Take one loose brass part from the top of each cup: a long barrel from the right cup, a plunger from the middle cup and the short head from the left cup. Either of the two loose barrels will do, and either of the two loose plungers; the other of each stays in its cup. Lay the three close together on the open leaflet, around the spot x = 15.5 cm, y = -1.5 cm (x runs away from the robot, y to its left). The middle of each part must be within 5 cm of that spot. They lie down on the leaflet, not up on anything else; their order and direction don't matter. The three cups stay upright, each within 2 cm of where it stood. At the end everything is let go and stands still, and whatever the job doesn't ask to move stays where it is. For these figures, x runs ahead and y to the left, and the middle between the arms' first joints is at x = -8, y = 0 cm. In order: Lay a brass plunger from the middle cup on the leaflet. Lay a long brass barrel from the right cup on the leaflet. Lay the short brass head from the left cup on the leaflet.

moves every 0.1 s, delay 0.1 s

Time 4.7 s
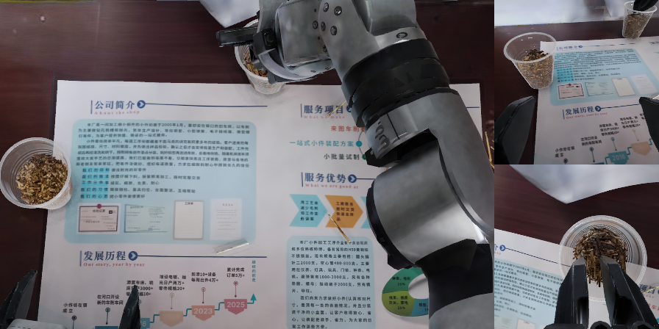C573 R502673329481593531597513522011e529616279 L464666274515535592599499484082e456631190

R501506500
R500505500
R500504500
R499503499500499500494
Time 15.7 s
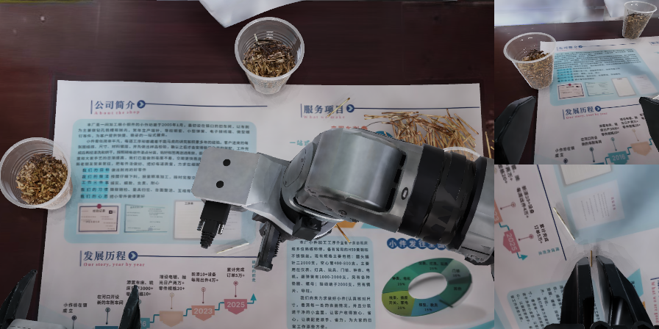C573 R503684288476597499524507597006e549624273 L464666274515535592599499484082e456631190

R502503501
R501502501
hold
hold
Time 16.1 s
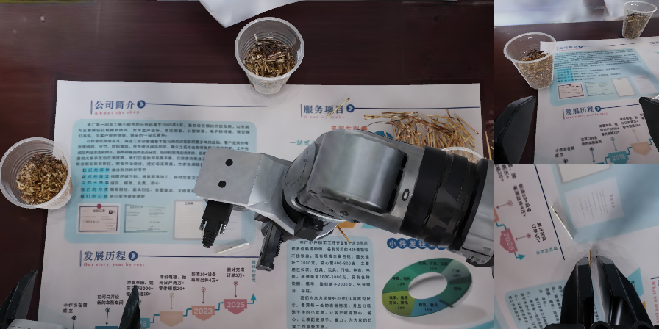C573 R504685288476597499525507596006e549623274 L464666274515535592599499484082e456631190

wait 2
R509481501499495497500
R518462503499489493500
R536458504497492490500
R548468499493497490500
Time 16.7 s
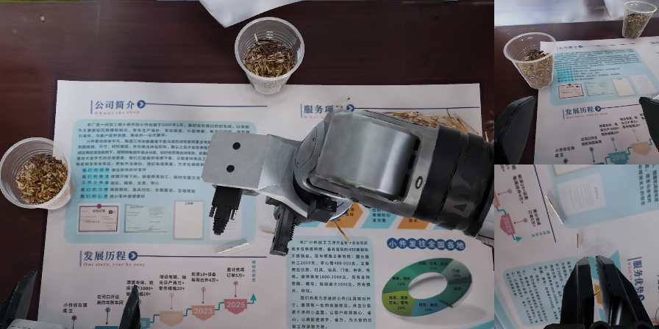C573 R508677291480598499519505598006e551617275 L464666274515535592599499484082e456631190

R556475501492502490500
R555475504493502490500
R553483506497511492500
R553490506502522493500
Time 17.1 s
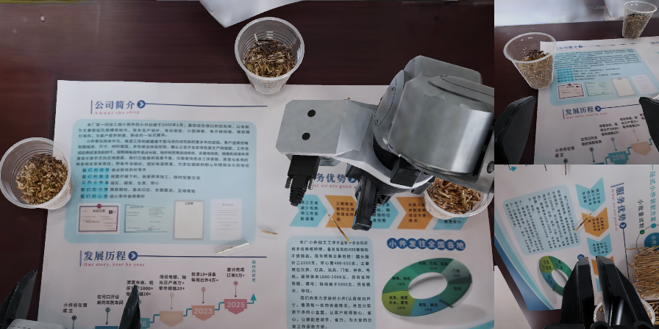C573 R529666292493599492524510596006e560604272 L464666274515535592599499484082e456631190

R551497507506532495500
R548499508509538497500
R528498506507526499500
R512495505505512500500
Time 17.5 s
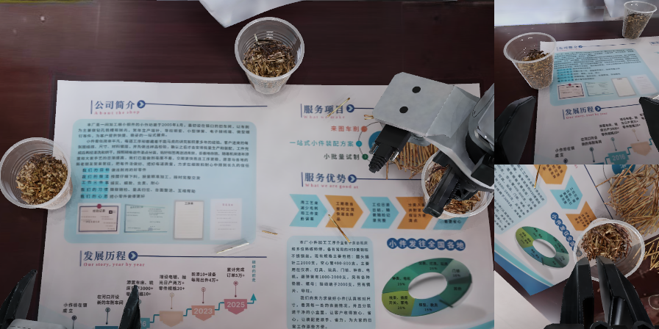C573 R545667294497600500555502583006e567603266 L464666274515535592599499484082e456631190

R501495504502502500500
R501498502
R501499501
hold
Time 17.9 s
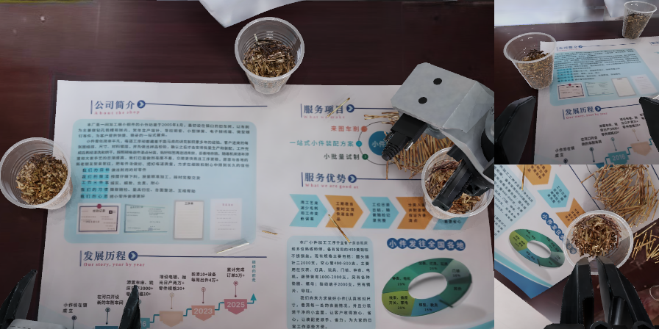C573 R546666295497600502560500580006e568603265 L464666274515535592599499484082e456631190

hold
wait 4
R501507501499502497500
R501512502498503495500
R501515502497504495500
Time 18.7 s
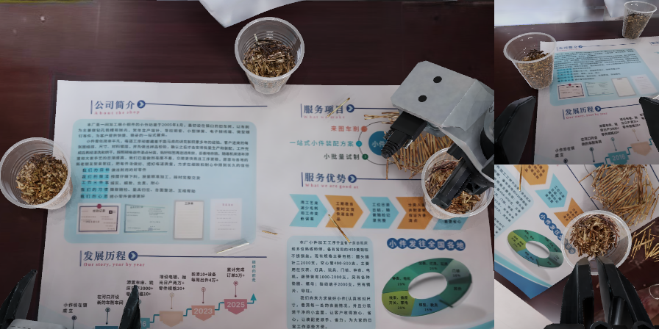C573 R546667295499600502561499579006e567604266 L464666274515535592599499484082e456631190

R502510500497503496500
R503510499498502498500
R502510498e499498501
R501510499e499497501
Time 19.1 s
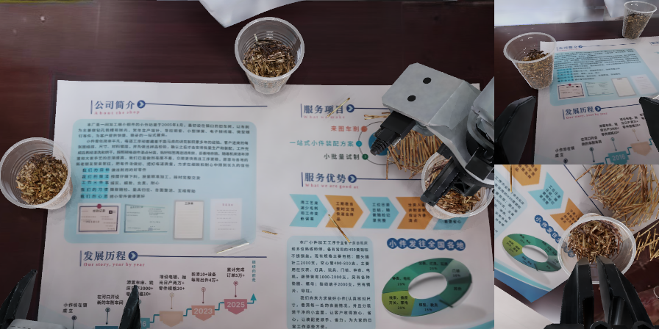C573 R547670296503600500563498577006e565606268 L464666274515535592599499484082e456631190

R499510498
R500511499
R499509500
R500507499
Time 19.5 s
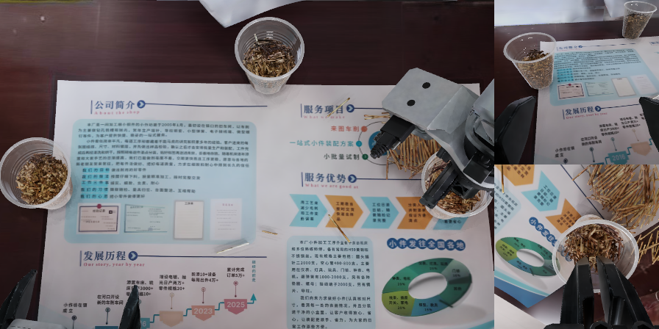C573 R547673295502600500563499577006e565606268 L464666274515535592599499484082e456631190

R500504499
R500503499
R500502499
R500502499
